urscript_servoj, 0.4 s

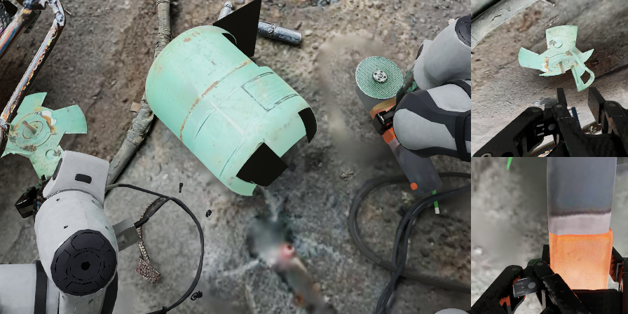R joints -11 3 15 -144 -2 148 -11, 464 -279 102, 0 0 -100, -23 97 0, 57. L joints 43 -34 -36 -173 21 184 -36, 435 402 228, 56 37 -74, -37 91 17, 29. Camera 181 123 945, 31 -6 -95, -18 -98 0
servoj([-0.1956, 0.0551, 0.2582, -2.5162, -0.0357, 2.5746, -0.1835]) # right
rq_move(89) # right
servoj([0.7568, -0.5923, -0.6255, -3.0156, 0.3648, 3.2047, -0.6344]) # left
rq_move(169) # left

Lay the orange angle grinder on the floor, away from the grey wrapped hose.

servoj([-0.1802, 0.3241, 0.2202, -2.1807, -0.1247, 2.4968, -0.1145]) # right
rq_move(207) # right
servoj([1.5616, -0.7438, -1.5339, -2.8764, 0.2546, 3.4718, -0.9826]) # left
rq_move(167) # left
